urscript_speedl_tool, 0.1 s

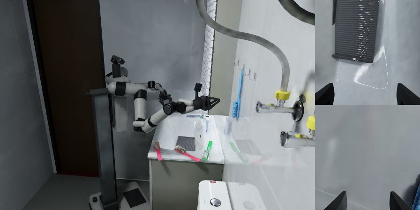R 314 401 1176, 97 -15 20, 17 -20 -96, 37. L 86 691 1860, 29 83 -47, -92 38 11, 54. Base. Camera 851, 0 34 94, 100 0 0

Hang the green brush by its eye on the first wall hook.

speedl(in_tool([-0.166, -0.160, -0.020, 0.51, -0.33, -0.29]), a=5) # right
rq_move(149) # right
speedl(in_tool([0.000, 0.000, 0.000, 0.00, 0.00, 0.00]), a=5) # left
rq_move(99) # left
set_base([0.000, 0.000, 0.00])
